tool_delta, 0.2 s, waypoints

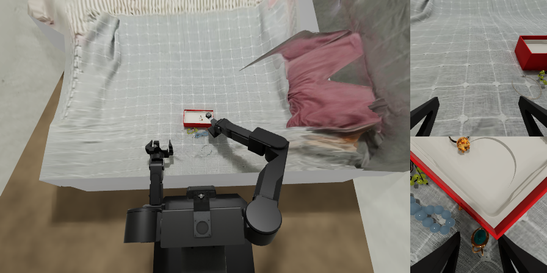R 68 1217 541, -24 94 25, 74 1 67, 48. L -239 1160 442, -2 34 94, 100 0 2, 99. Camera 1235, 1 93 38, 100 -1 0

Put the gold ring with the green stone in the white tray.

R500502501500500500501 L499498499500500500499
